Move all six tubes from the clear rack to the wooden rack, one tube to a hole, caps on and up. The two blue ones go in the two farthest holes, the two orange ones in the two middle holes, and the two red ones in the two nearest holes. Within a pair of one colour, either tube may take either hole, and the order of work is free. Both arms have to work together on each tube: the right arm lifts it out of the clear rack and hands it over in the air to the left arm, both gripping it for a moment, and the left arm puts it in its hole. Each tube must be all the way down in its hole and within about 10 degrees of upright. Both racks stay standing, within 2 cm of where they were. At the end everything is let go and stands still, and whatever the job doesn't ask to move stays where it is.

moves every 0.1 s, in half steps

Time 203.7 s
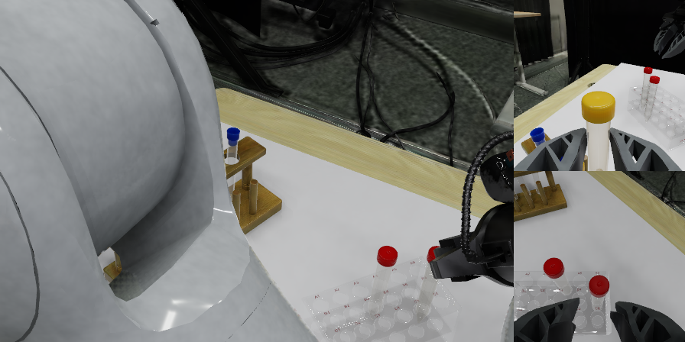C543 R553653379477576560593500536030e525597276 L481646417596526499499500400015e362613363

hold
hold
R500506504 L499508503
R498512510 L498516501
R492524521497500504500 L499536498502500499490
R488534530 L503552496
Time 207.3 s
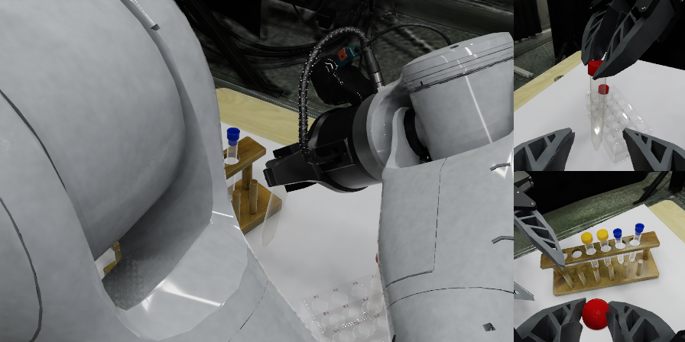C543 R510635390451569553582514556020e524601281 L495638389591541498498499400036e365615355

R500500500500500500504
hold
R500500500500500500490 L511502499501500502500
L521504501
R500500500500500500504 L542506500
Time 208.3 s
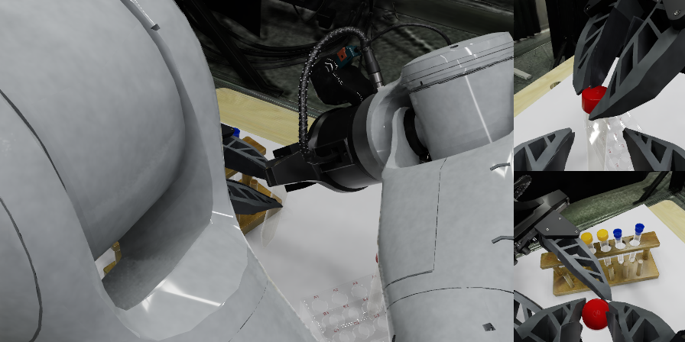C543 R510635390451569553582514556020e524601281 L510641389591542498498500400036e377619358

R500500500500500500490 L516504501501500502464
L505502502501500502464
R500500500500500500504 L501500502500500500479
L500500500500500500486
R500500500500500500490 L500500500500500500486
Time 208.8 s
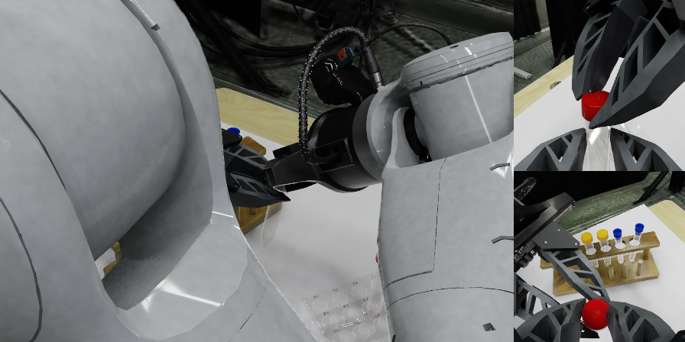C543 R510635390451569554582514556020e524601281 L511641389591542498498500400015e379620358

L500500500500500500486
R500500500500500500504
hold
R500500500500500500490
hold
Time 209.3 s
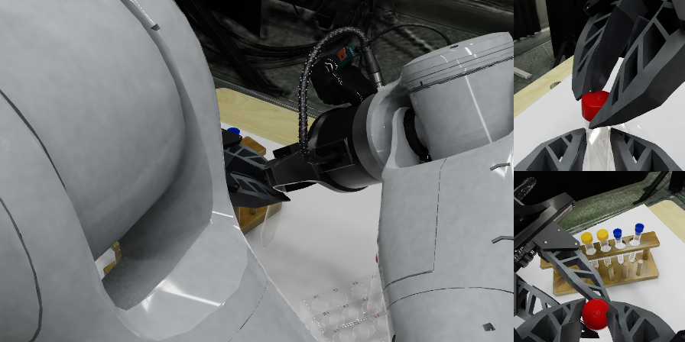C543 R510635390451569554582514556020e524601281 L511641389591542498498500400015e379620358

R500500500500500500504
hold
R500500500500500500514
R500500500500500500510
R500500500500500500506
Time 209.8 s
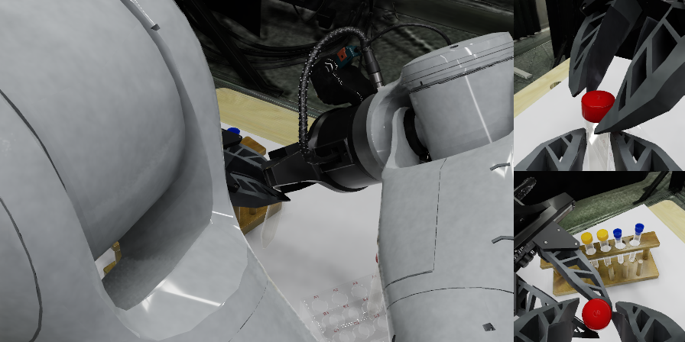C543 R510635390451569554582514556030e524601281 L511641389591542498498500400015e379620358

hold
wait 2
R505494496
R510486489
R524474476
R535468466499502498500
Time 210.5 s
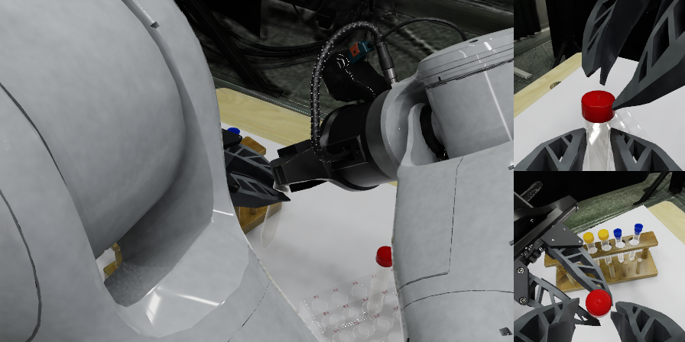C543 R513631387451569554582514556030e524600278 L511641389591542498498500400015e379619358

R559486461498508492500 L491500504501500497490
R574506459498514490500 L483500506
R589536459498520486500 L458504515499500494490
R600558458497524484500 L442502523499500489490
R588572466496522486500 L415510540499498487490
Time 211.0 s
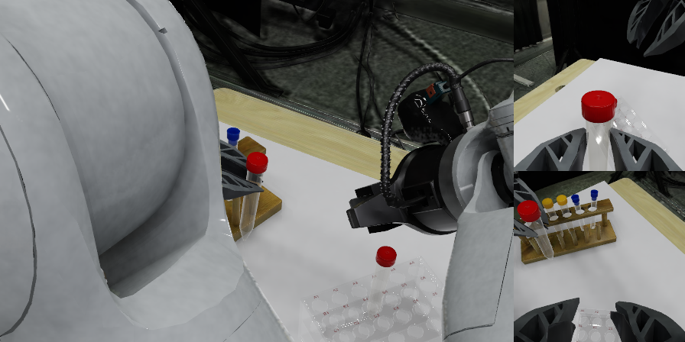C543 R533638378468574559590504543030e522596270 L502640393594535498498500400015e371617358

R574576479497520488500 L400510546498498486490
R541570498497512495500 L391516560499496489490
R513566514499506498500 L393516565499496489490
R500544520 L418516565499498494490
R494528516 L438518562
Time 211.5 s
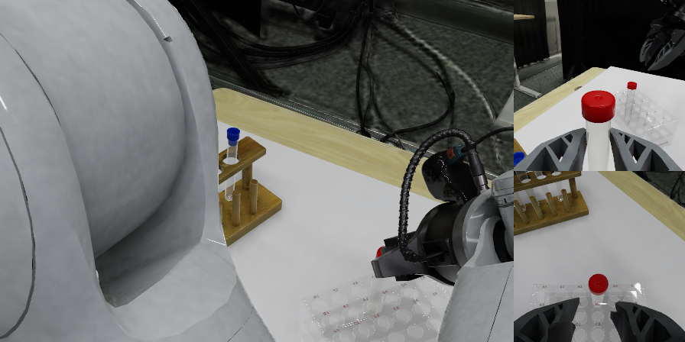C543 R541652379476576560593501536030e519599271 L480643407597526498499499400015e357611357

R498512510 L464508546
R499504503 L478506532
L491502513
L496500506
hold
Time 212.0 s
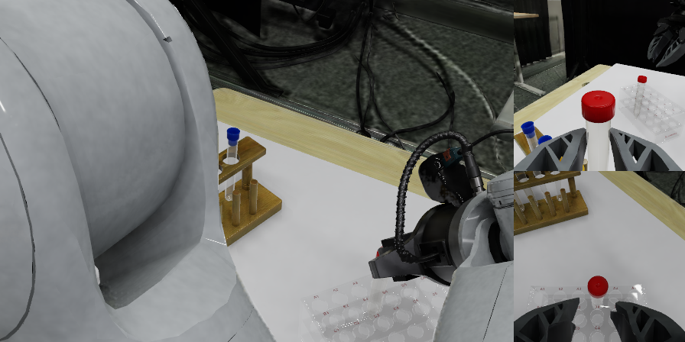C543 R540653379476576560593501536030e519600272 L476644412597526499499499400015e356610360

hold
R498506505 L498508501502500499490
R496512511 L498516501
R490524520 L499538498503500501490
R487534528499500503500 L501552497
R487534528 L501564497
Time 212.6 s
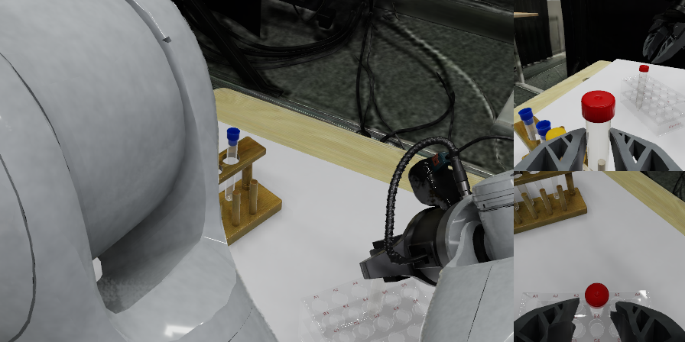C543 R539659383476576560593501536030e519602275 L476652412597526499499501400015e358611359

R489528525 L500568500
R491520519 L500558500
R492516515 L500546500
R495508509500500500483 L502530499
R497502504500500500483 L501524497
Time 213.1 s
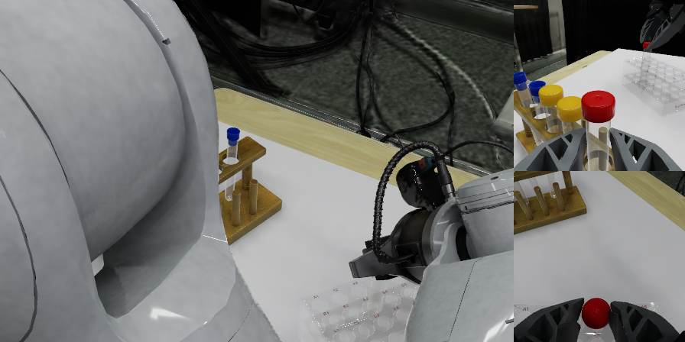C543 R537663387476576560593502536022e518605279 L476663412597526500499501400015e362613360

R499500503500500500490 L501512497
R501500502500500500493 L501506497
R501490502500500500493 L502500499500500500514
R500478500500500500493 L502500499500500500509
R500448500 L493498499500500500507
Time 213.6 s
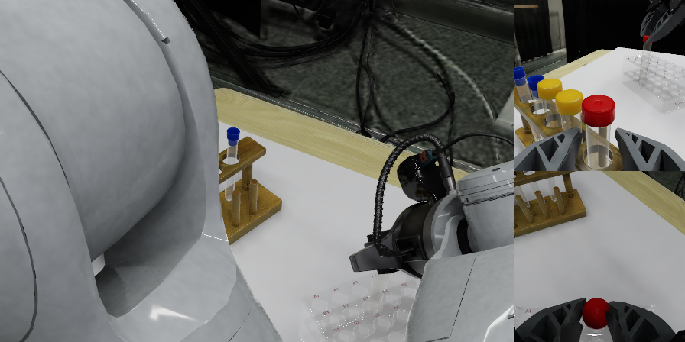C543 R537660387476576560593502536020e519604278 L476664412597526500499501400024e362613360

R502426499 L484494499
R504408500 L466484498
R504402500 L456474501
R498410501502496499490 L467448500
R492420502503494501490 L482424499
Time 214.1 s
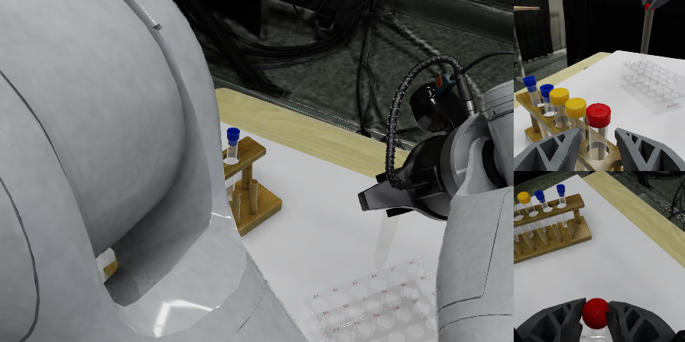C543 R537639387474576560593503537020e524599277 L469656412597526499499500400024e355610359

R467450495502486508504 L503416492
R445470490502478514500 L512426488501500502500
R435494488503476516490 L541440465501502506512
R436508490502476514490 L565452450502502508512
R452514491501482511504 L592464427500502509507
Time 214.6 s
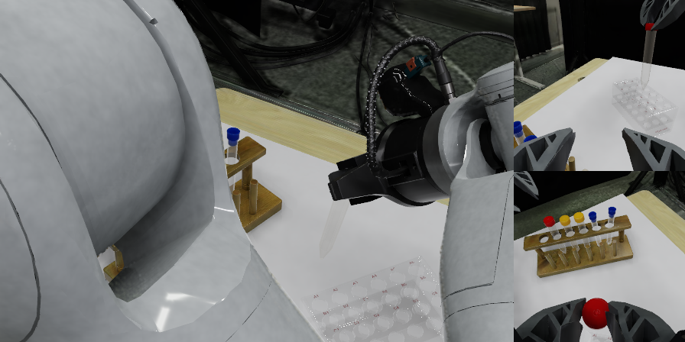C543 R524634385456571555585511552020e526598277 L476642406595531500499501400035e353608357

R471510494500490509500 L605474418500502509500
R486504498500496504490 L606478415499504507500
R494502501 L601484422498502510500
R498500501500500500504e511488495 L581488438499502507500
Re513486494 L568488446500502504500
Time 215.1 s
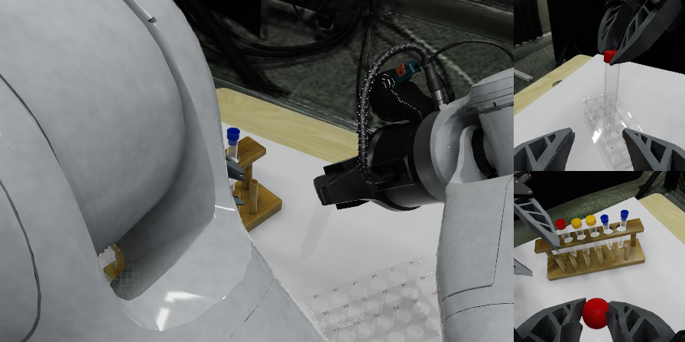C543 R521635384452569554582514555020e526597277 L501639387591540499499500400035e368617355

R500502496499498498490 L542496467
L528496476499502503500
R498500501500500500504 L510502493
L504500498
R500500500500500500490
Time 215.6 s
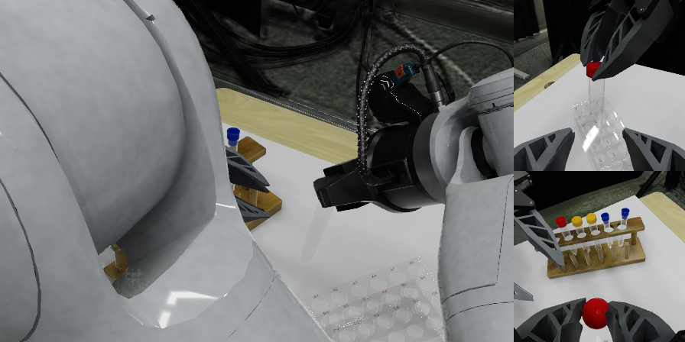C543 R521635384452569553582514556020e527596276 L506638383591542498498500400035e373618355

hold
R500500500500500500504
hold
R500500500500500500490
L511502499
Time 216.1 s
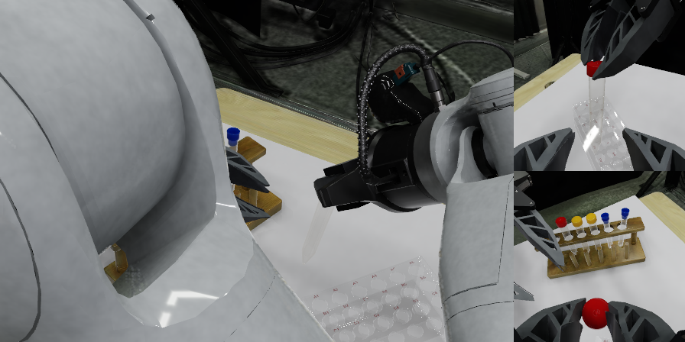C543 R521635384452569553582514556020e527596276 L506638383591542498498500400035e374618355

R500500500500500500504 L520504500
L540506501502500504500
R500500500500500500490 L556510502
L557504500503502501500
R500500500500500500504 L548508500
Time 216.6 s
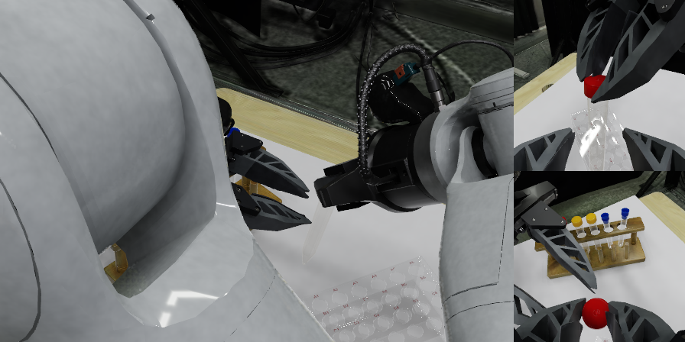C543 R521635384452569553582514556020e527596276 L517641384590544498498501400035e383620357

L538506500
R500500500500500500490 L529504500
L515502500500500500465
R500500500500500500504 L506498499500500500465
L503498501500500500479
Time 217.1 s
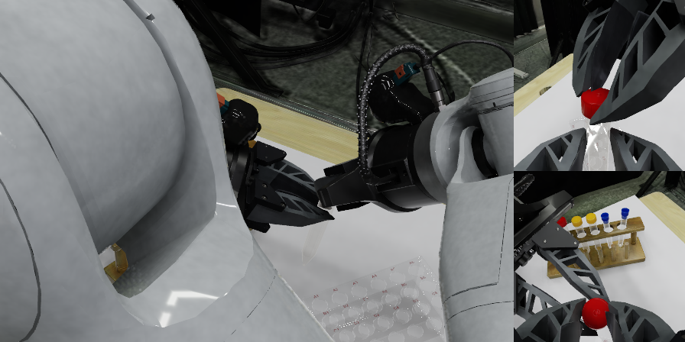C543 R521635384452569553582514556020e527596276 L521642384589545498498501400015e388621358

R500500500500500500490 L500498500500500500486
L500498500500500500486
R499500498500500500504 L500498500500500500486
hold
R500500500500500500490
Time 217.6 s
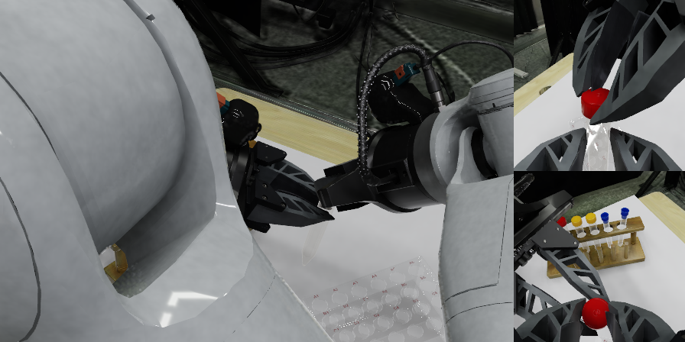C543 R521635384452569554582514556020e527596276 L521642383589545498498501400015e388621358

hold
R500500500500500500504
hold
R500500500500500500490
R500500500500500500514
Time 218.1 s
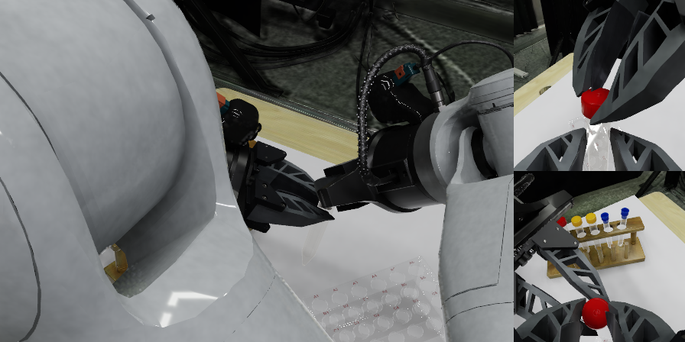C543 R521635384452569553582514556021e527596276 L521642383589545498498501400015e388621358

R500500500500500500510
R500500500500500500506
hold
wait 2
R505494496
R509488491
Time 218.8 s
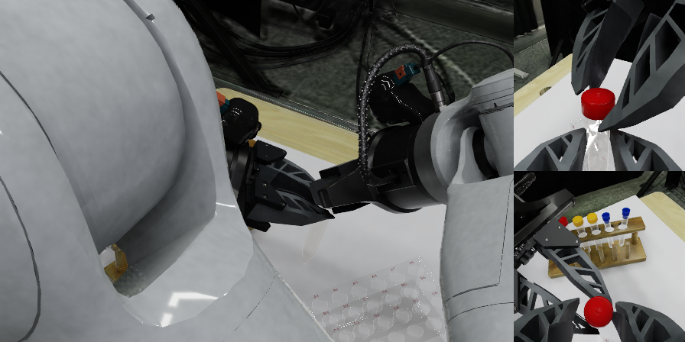C543 R521635383452569553582514556030e527595275 L521641383589545498498501400015e388621358

R521472479
R530460469
R535454466 L492500502
R535454466e518456472 L482500504499500498490
R528468474e518458476 L456502509499500494490
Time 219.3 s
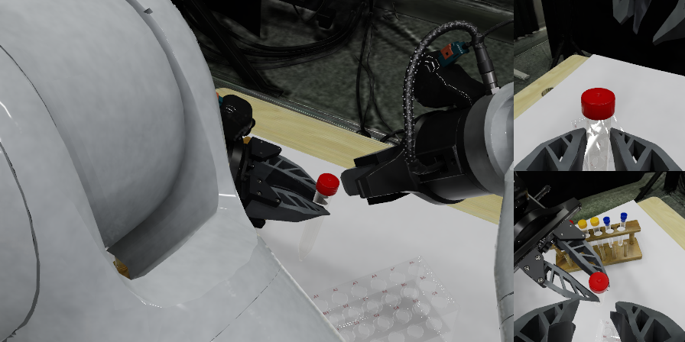C543 R527625376451569554582514556030e530589271 L519641384590543499498502400015e385620358

R520482482 L436506514498500492490
R509494491 L406510521498498490490
R504496498 L389506527499498487490
Re510480493 L373512535499498487490
Re510478493 L368512539499498487490
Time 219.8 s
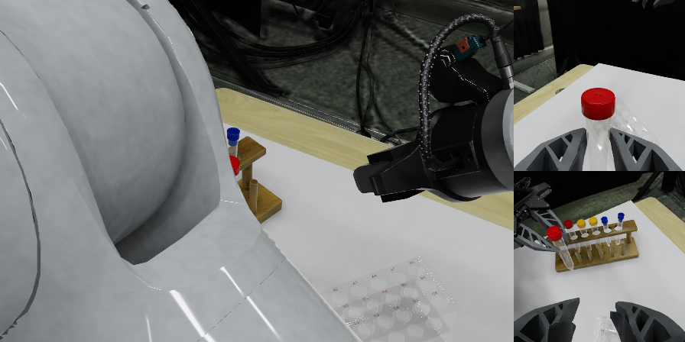C543 R529623375452569554582514556030e531585269 L495641391595531499498501400015e364614355

R502504495 L374516547498498490490
L384516554498498492490
L412516558
L436518556
Re509482496 L462510542
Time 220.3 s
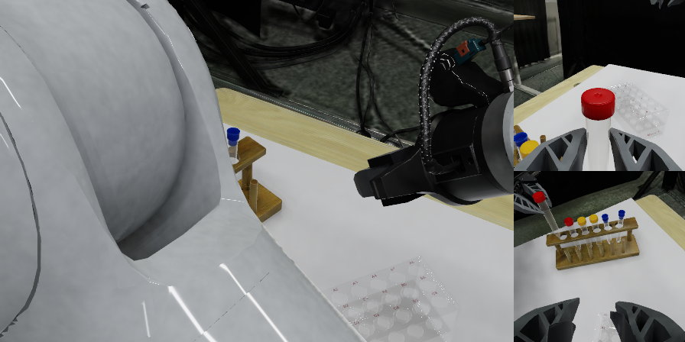C543 R529623375452569554582514556030e532584268 L473643404597526499499500400015e350606356

Re509482496 L476508529
L490504511
L495502504
hold
hold
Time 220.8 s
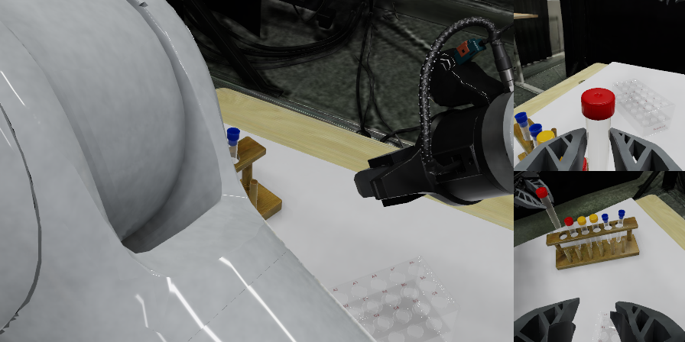C543 R529623374452570553582514556030e533582267 L471644407597526500499500400015e349606357

hold
hold
hold
hold
L500508500
L500516500
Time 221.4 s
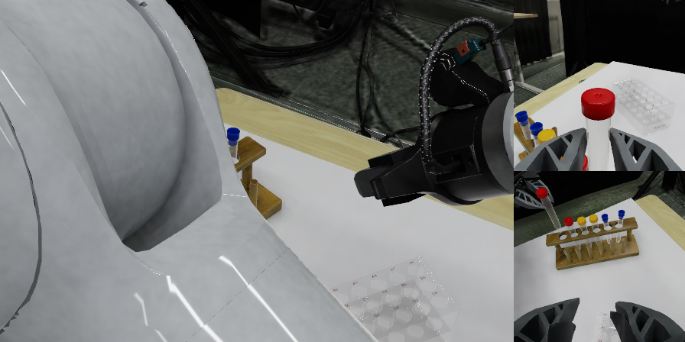C543 R529623375452569553582514556030e533582267 L470645407597526499499500400015e350606357

L501538497502500499490
L501552497
L501566497
L501568497
L503558496
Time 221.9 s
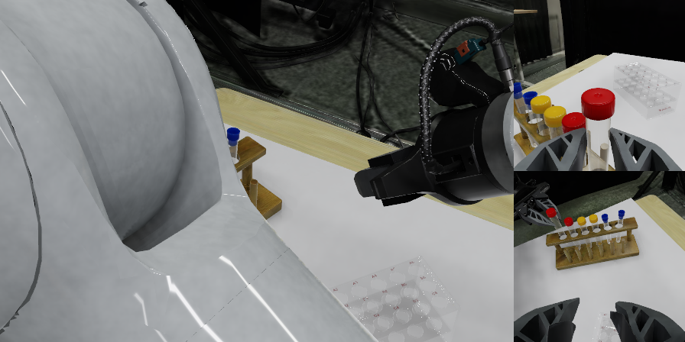C543 R529623375452569553582514556030e533582267 L470658407597526500499501400015e354609357

L501548497
L502532499
L501526497
L503512496
L503506496
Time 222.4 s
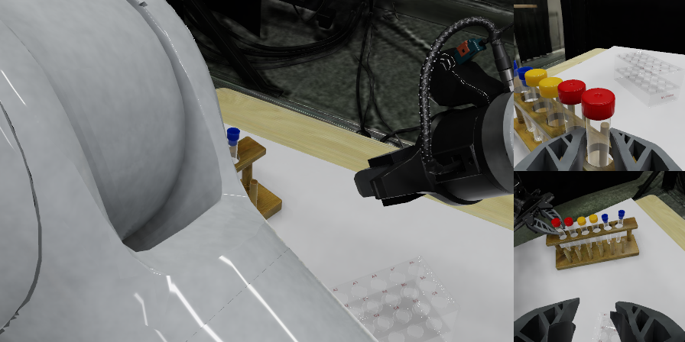C543 R529623375452569553582514556030e533582267 L470664407597526500500501400015e356611357

L503500496500500500514
L503500496500500500509
L503500496500500500507
L501502497
hold
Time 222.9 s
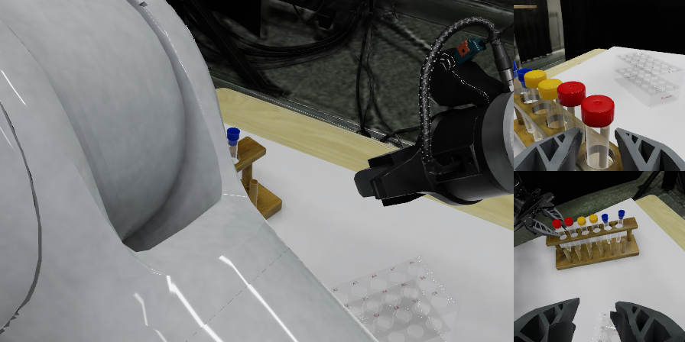C543 R529623375452569553582514556030e533582267 L470664407597526500499501400024e356610357

hold
L492500497
L481496498
L463484502
L449474504
L444450502
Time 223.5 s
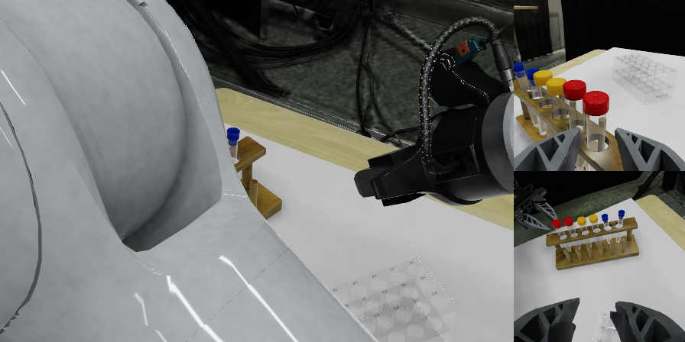C543 R529623375452569553582514556030e533582267 L463660407597526500500501400024e351607356

L445432501
L454428501
L461436501
L473456499
L482472499
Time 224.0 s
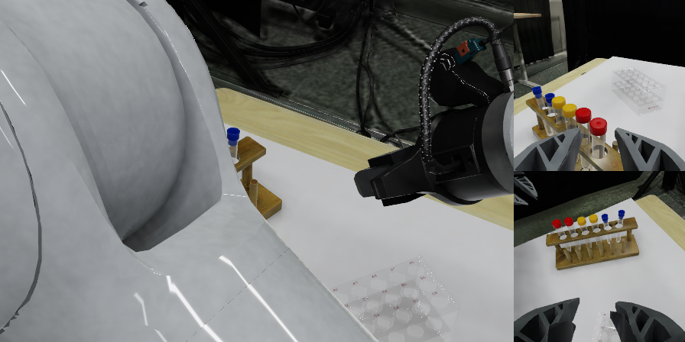C543 R529623375452569553582514556030e533582267 L454646407597526500500501400024e340597354

L492488497
L496496500
hold
hold
hold
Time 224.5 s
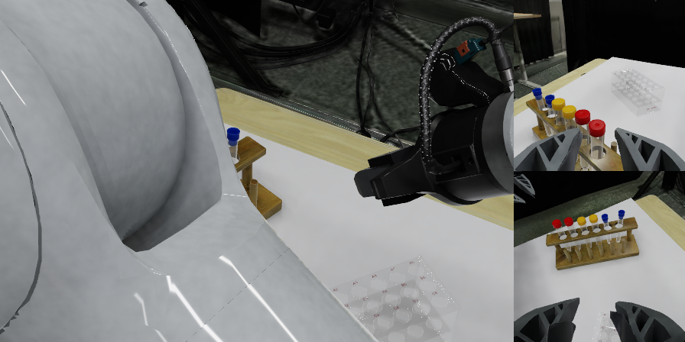C543 R529623375452569553582514556030e533582267 L453645407597526500500501400024e339596354

hold
hold
hold
hold
hold
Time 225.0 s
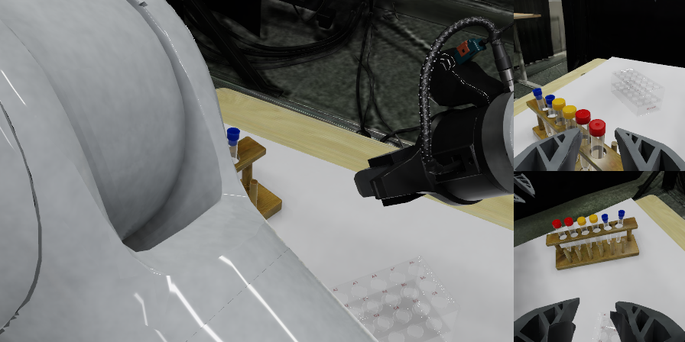C543 R529623375452569553582514556030e533582267 L453645407597526500500501400024e339596354

hold
hold
hold
hold
hold
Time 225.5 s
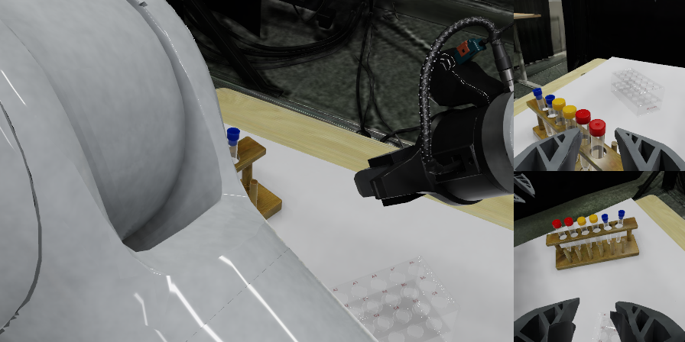C543 R529623375452569553582514556030e533582267 L453645407597526500500501400024e339596354

done
